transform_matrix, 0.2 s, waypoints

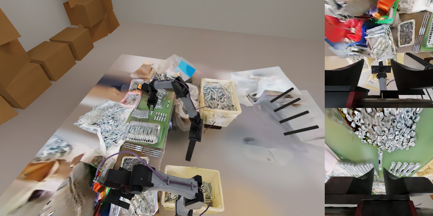R 401 -386 45, 5 0 -100, -100 -2 -5, 29. L 276 351 299, 47 -1 -88, 0 -100 1, 87. Camera 70 518 1091, 17 -66 -73, -97 -25 0
right matrix: 0.019 -0.998 0.053 0.401 -1.000 -0.019 -0.002 -0.386 0.003 -0.053 -0.999 0.045; gripper: 0.029
left matrix: 0.882 -0.002 0.471 0.276 0.005 -1.000 -0.013 0.351 0.471 0.013 -0.882 0.299; gripper: 0.087

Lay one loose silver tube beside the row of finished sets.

right matrix: 0.027 -1.000 -0.006 0.397 -1.000 -0.027 0.012 -0.382 -0.012 0.005 -1.000 0.021
